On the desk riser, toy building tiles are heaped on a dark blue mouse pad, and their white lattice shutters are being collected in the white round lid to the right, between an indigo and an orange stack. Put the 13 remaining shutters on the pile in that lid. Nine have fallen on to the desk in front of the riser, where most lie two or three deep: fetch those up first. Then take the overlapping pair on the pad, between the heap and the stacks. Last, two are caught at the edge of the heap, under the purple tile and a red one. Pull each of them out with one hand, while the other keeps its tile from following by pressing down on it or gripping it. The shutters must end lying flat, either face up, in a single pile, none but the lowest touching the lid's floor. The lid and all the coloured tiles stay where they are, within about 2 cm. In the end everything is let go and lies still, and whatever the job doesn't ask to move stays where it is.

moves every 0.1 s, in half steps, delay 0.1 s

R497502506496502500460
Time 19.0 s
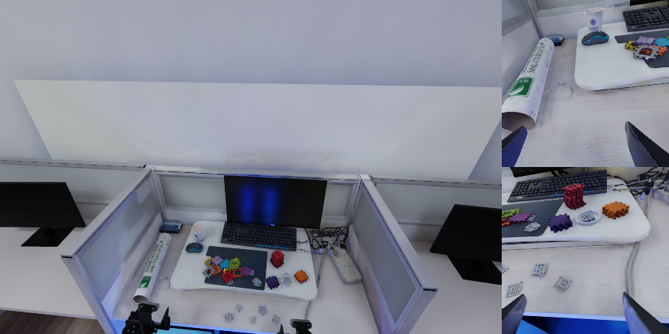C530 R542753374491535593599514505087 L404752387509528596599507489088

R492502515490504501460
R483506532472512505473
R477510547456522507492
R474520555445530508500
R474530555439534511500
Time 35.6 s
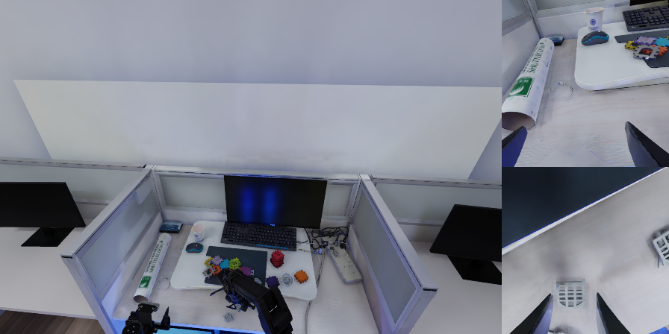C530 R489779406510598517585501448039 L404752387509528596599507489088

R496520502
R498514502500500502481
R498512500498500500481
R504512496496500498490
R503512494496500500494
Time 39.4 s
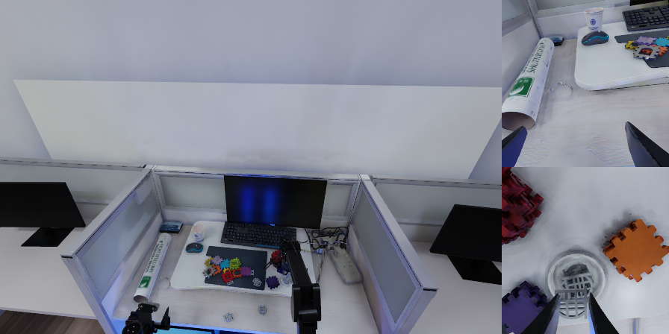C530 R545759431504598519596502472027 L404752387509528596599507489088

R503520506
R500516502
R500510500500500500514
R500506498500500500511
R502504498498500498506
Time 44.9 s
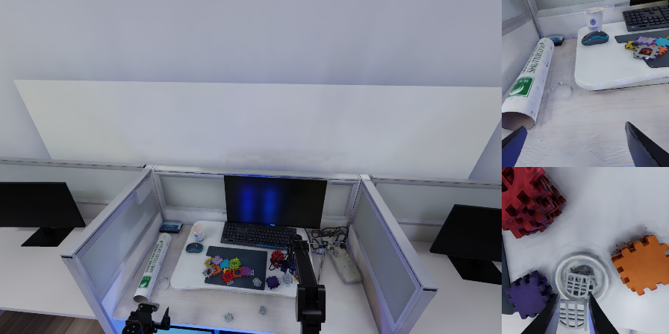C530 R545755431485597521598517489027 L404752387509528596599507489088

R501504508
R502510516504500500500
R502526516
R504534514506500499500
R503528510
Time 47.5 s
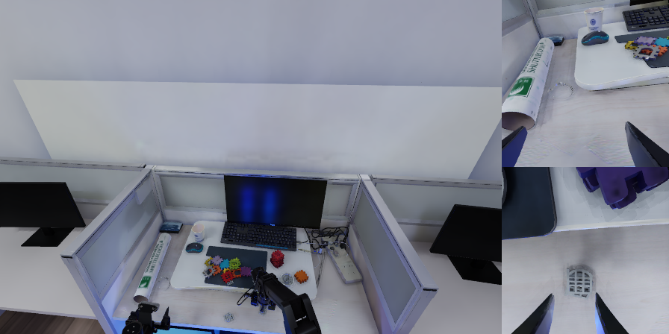C530 R514775402495598519597509479037 L404752387509528596599507489088

R502508504
R502504504
R504502502
R504502502
R504502502
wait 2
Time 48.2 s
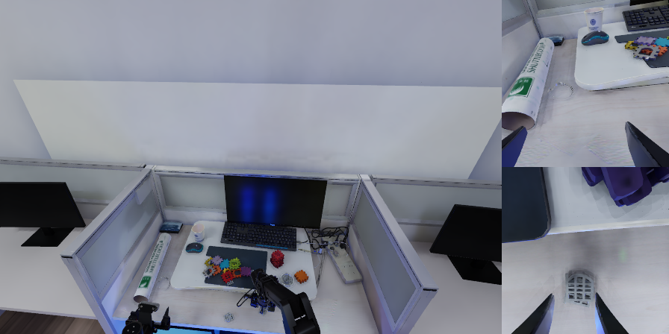C530 R514776403495598520597509479037 L404752387509528596599507489088

hold
hold
hold
R498516500
R498530498
R498530498
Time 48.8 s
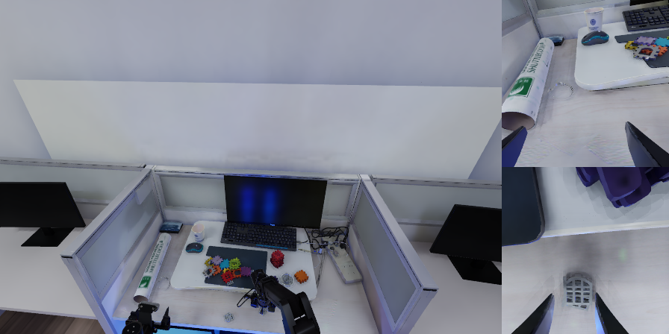C530 R514779403496598520597508478037 L404752387509528596599507489088

R498520502
R498512502502498502483
R498512498500498500483
R495512494496498502491
R495512494496498502494
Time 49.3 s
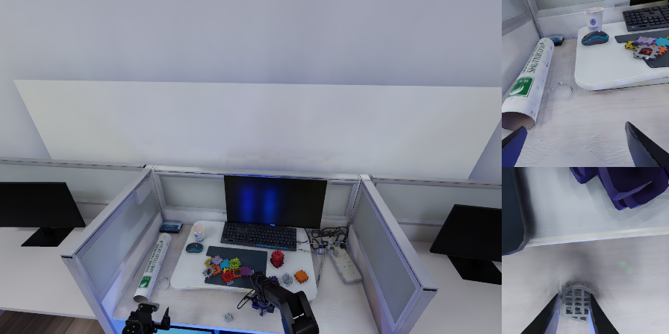C530 R515780404497597523597508478027 L404752387509528596599507489088

R493512493496498502494
R495512492496498502494
R495484494496500502504
R495456494
R511406507496506502500
R527368521498510502500
R568382551498514502500
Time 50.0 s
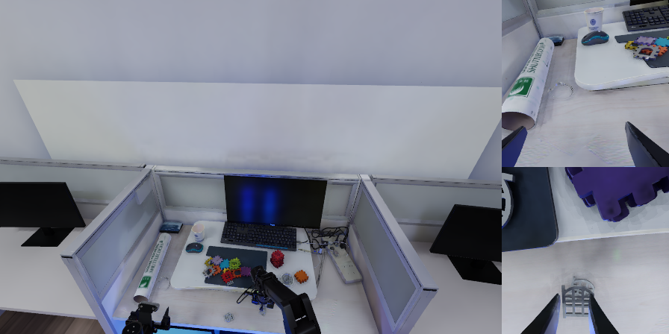C530 R516765407496597523596509475027 L404752387509528596599507489088

R603414571494514501500
R614456580494510499500
R603480573494506499500
R575496556494502501500
R557500544496502502500
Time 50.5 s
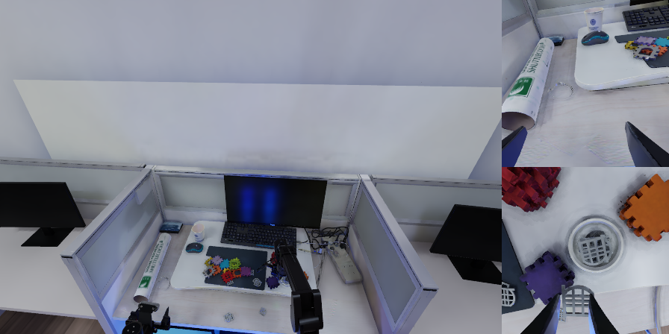C530 R541753426500598522593508464027 L404752387509528596599507489088

R531502525
R515504512
hold
hold
R498496500
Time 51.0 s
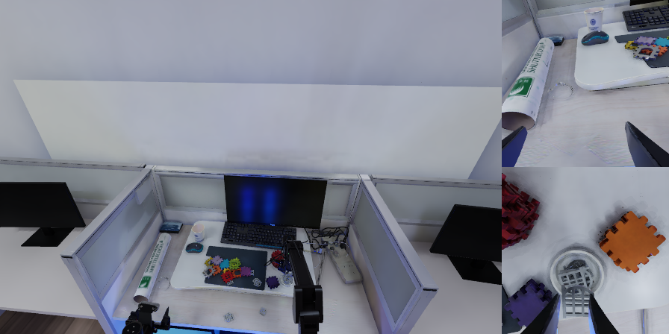C530 R546755430499598520593508463027 L404752387509528596599507489088

R498496500
hold
hold
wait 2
R501506506504500498500
R504514514508500497500
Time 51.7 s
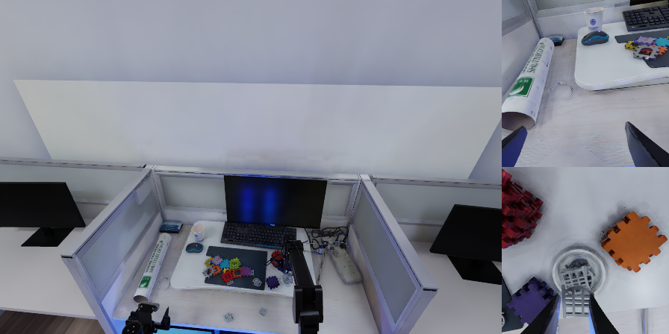C530 R545755430498598521593509464027 L404752387509528596599507489088

R506524515508502497500
R506526513508502497500
R505520509506502497500
R505512506
R503502506504500498514
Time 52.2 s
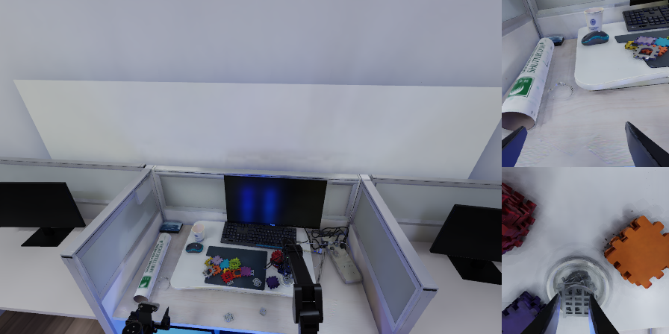C530 R545760432499597523593509464027 L404752387509528596599507489088

R502500504502500498511
R502498504502502498506
R502498502
hold
hold
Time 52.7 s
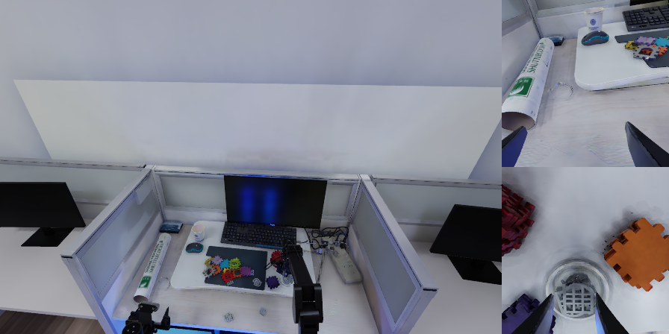C530 R546760432500597524593509464038 L404752387509528596599507489088

R493484495
R487472487
R455464459498502498500
R430462433498504498500
R408482412496506498500
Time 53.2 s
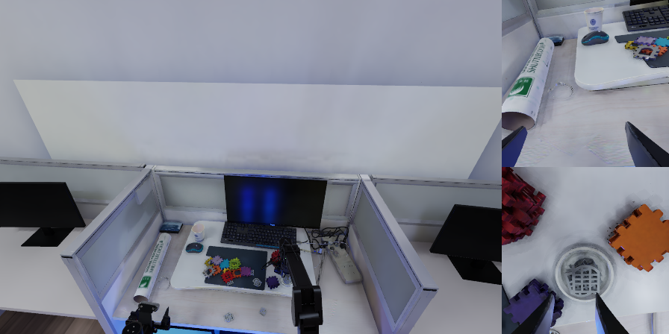C530 R538755426501597523593508464038 L404752387509528596599507489088

R405500406494508497500
R409530410496510496500
R414550413496510496500
R437570441498512496500
R458580462500510496500
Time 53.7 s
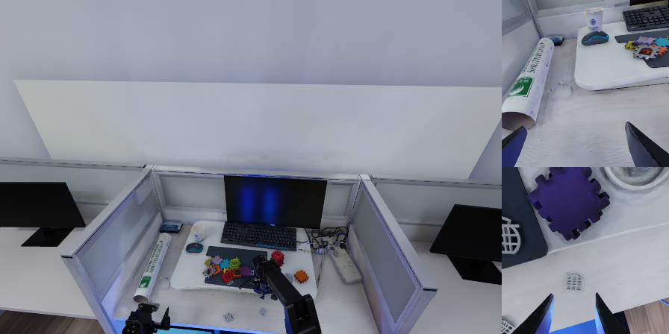C530 R515765403505598518592502460038 L404752387509528596599507489088

R480572486502510498500
R496562496502508498500
R498538502
R500524502
R500510502
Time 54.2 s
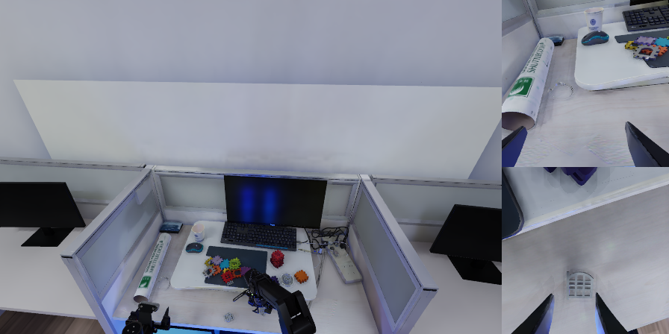C530 R514776402506598518590502457038 L404752387509528596599507489088

R502506500
R504504498
R504504498
R504502498
hold
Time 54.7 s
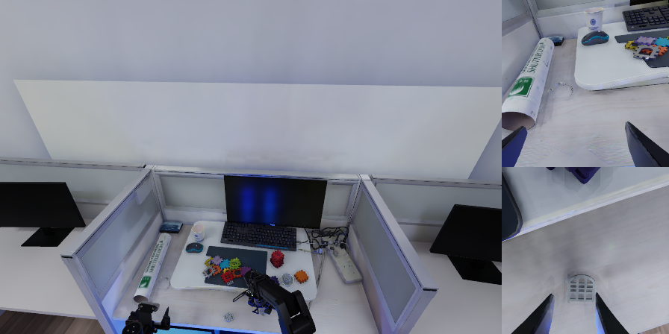C530 R514776402507598518590502457038 L404752387509528596599507489088

hold
hold
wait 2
R502516498498504500500
R502530496498510500500
R502530498500508500500
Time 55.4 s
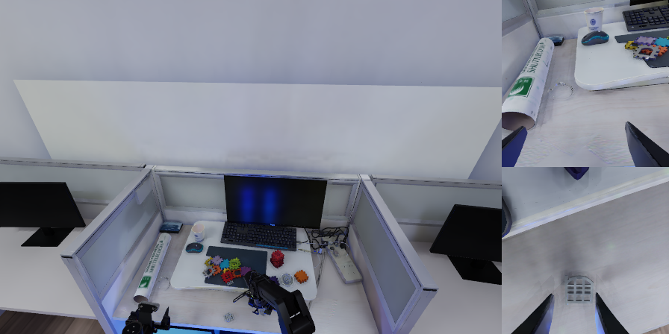C530 R515779401508598517589501454038 L404752387509528596599507489088

R500520502
R498512502502500500483
R500512500500500500483
R504512496498500498490
R503512494496502500494
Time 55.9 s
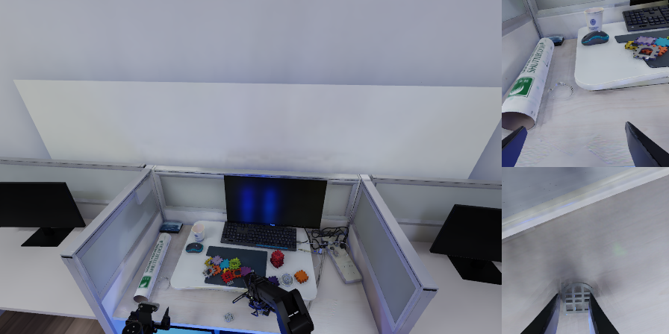C530 R514780402508598519588502453027 L404752387509528596599507489088

R506510495496502500494
R503510494496500498494
R503488494496498498504
R506466495496496498500
R517426506498486500500
R523392522500476502500
R545386541500468500500
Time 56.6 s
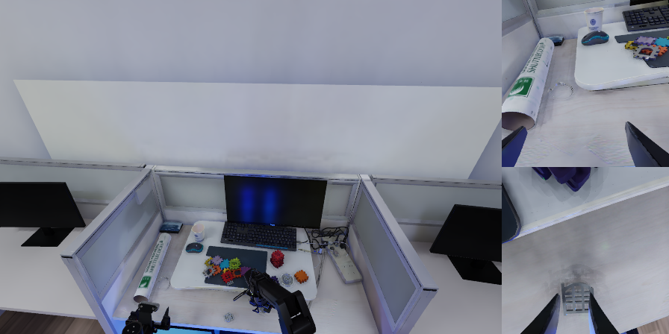C530 R516769404507598519591502459027 L404752387509528596599507489088

R564398549496462498500
R581422561496460498500
R591444572496460500500
R584478569494462501500
R576494566496464500500
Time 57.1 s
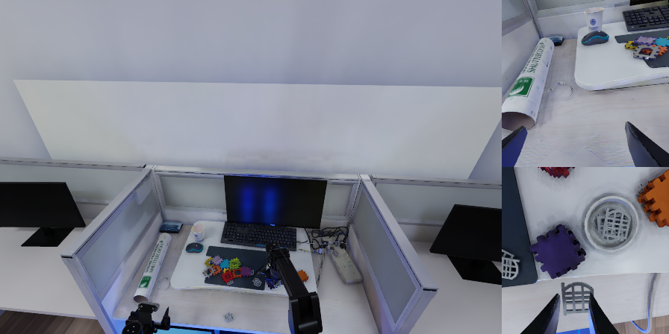C530 R536751421503598520598501482027 L404752387509528596599507489088

R554506550496470500500
R540508538498476502500
R521506522500484502500
R510504513500492504500
R501500508
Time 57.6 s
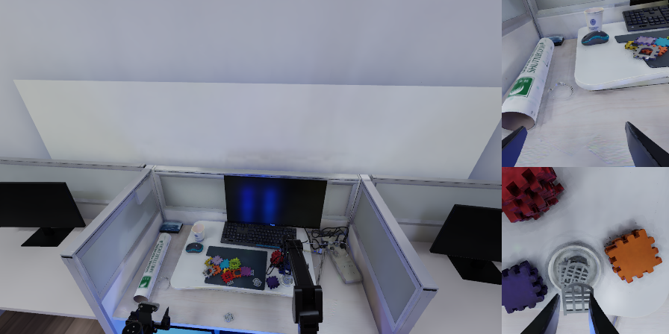C530 R545754429500598518600500497027 L404752387509528596599507489088

R498498504
R496498502
R496496502
R496496502
R498496502
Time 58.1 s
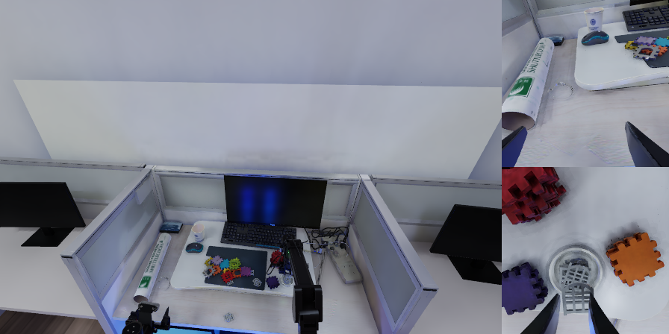C530 R545754429499598518600501497027 L404752387509528596599507489088

hold
hold
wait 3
R501510506504500500500
R499522510
R499526512506500499500
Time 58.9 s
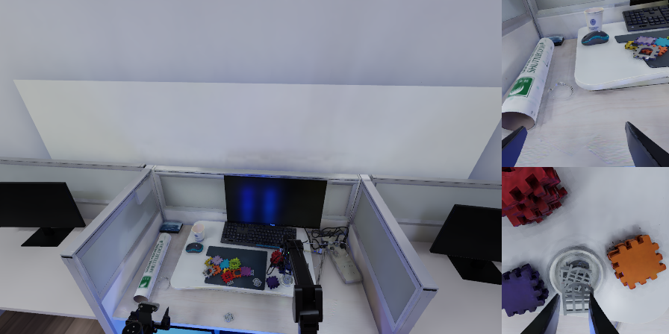C530 R545756430498598519600502498027 L404752387509528596599507489088

R501526510506500499500
R503520506
R501510506
R500504504504500500514
R502502502502500500511
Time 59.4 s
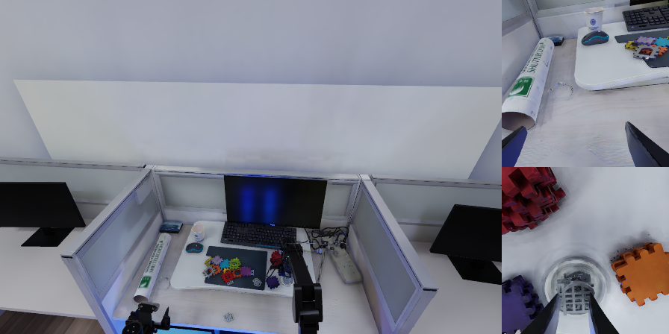C530 R545760431498598521600502498034 L404752387509528596599507489088

R502498502502500500506
R500496502
R500496502
R500496502
R489482495
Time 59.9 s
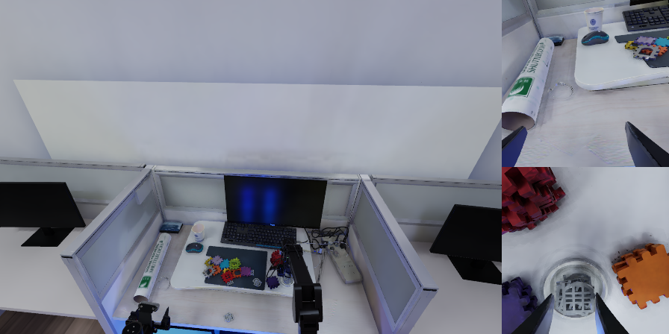C530 R545760431498598521600502498038 L404752387509528596599507489088

R479468488500496500500
R435466463498488502500
R397470441496482504500
R365490425495478509500
R358508421493478509500
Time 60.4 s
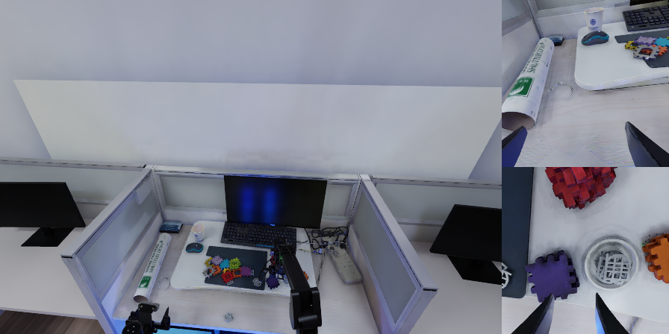C530 R527754422494598520599504510038 L404752387509528596599507489088

R357524423495476509500
R357532425497476510500
R359544427497478510500
R361552429497478510500
R380560439497480508500
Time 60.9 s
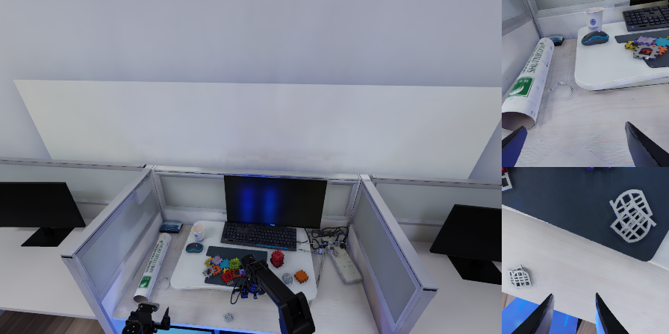C530 R493762403483598514594512531038 L404752387509528596599507489088

R398566449497482508500
R428564466497488506500
R447556476498492504500
R473540489
R487528493
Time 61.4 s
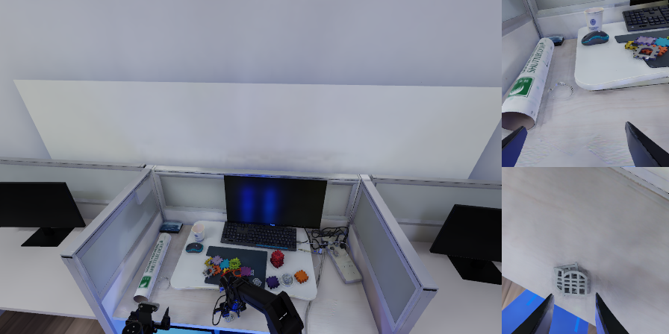C530 R477775394478597510590516541038 L404752387509528596599507489088

R496516500
R498510500
R500508498
R500506498
R500506498
R500506498
R500506498
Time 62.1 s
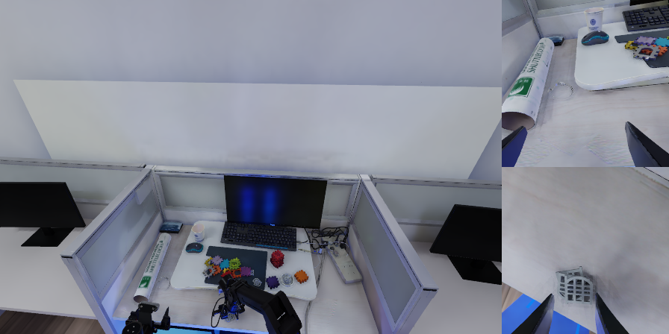C530 R476776394477597510590517540038 L404752387509528596599507489088

hold
hold
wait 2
R500514498
R500528496502500496500
R500528498
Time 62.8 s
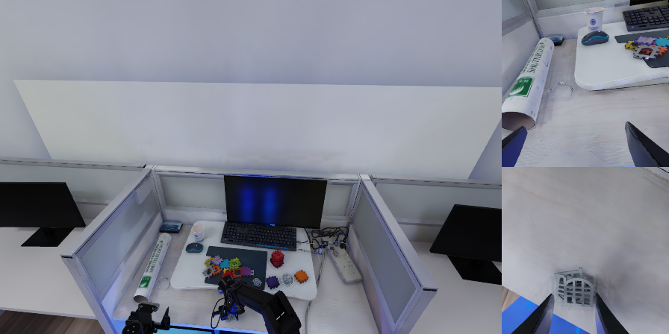C530 R476779393479597511590515540038 L404752387509528596599507489088

R500520500
R502514500500500500483
R504514498498500500483
R501512494496500500490
R503512492496500498494
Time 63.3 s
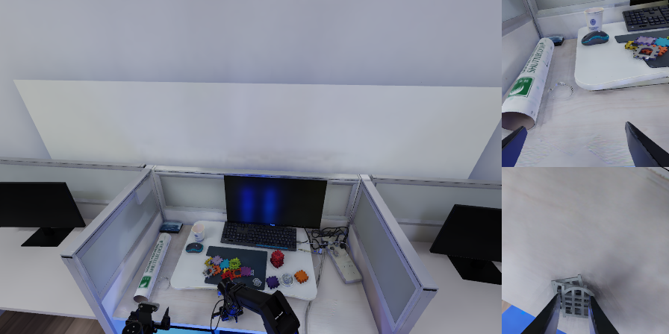C530 R476780394479597513590514541027 L404752387509528596599507489088

R503512492496500498494
R503512492496500498494
R512488497496500498504
R520464502
R559438520496502498500
R585414541
R615416556500504500500
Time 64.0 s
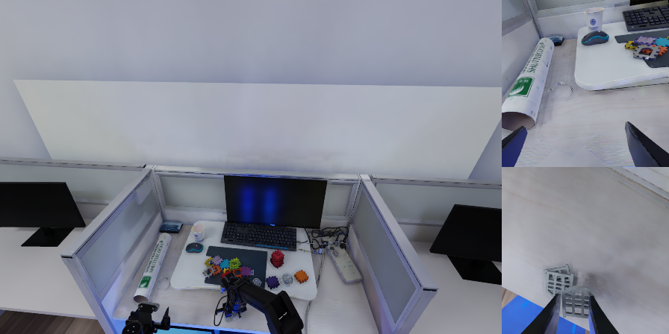C530 R485771399480597512591514538027 L404752387509528596599507489088

R627424558
R633436560498500500500
R635442559498500502500
R635454559498500502500
R636464561496500500500
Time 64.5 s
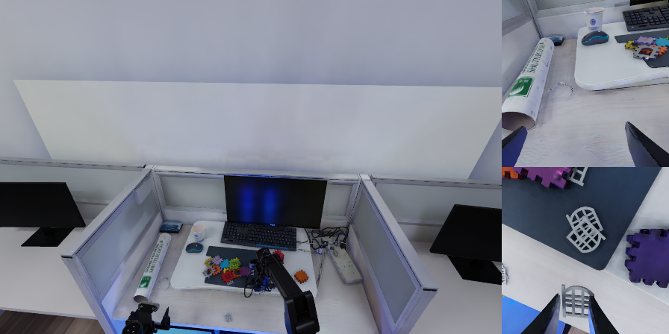C530 R518755416480597514594514532027 L404752387509528596599507489088

R623478555
R610484546496498502500
R582492533
R561494523
R534498512
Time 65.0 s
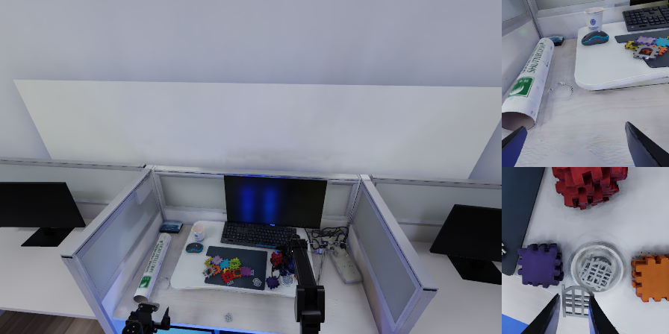C530 R544753429481597513594515530027 L404752387509528596599507489088

R517500504
hold
hold
R498496498
R498496498
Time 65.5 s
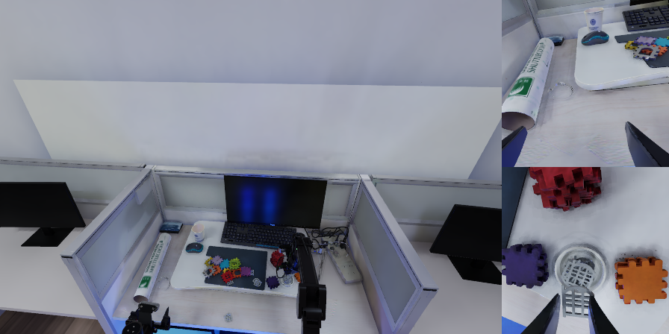C530 R545753429480597512594515532027 L404752387509528596599507489088

hold
hold
hold
hold
R497506508500502502500
R496514515498502504500
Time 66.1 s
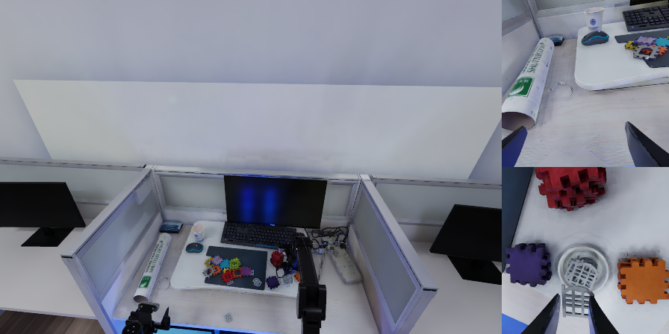C530 R545753429479597512593516532027 L404752387509528596599507489088

R498528514499500506500
R497534510
R499526508
R501518506
R500508504502502500514
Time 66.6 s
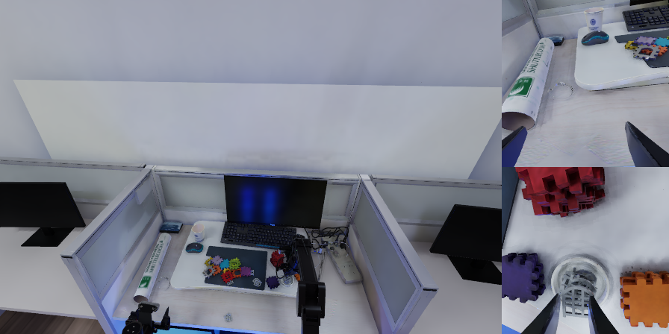C530 R544759431476596511593519531027 L404752387509528596599507489088

R500502502500502500511
R500500502500500500506
hold
hold
hold
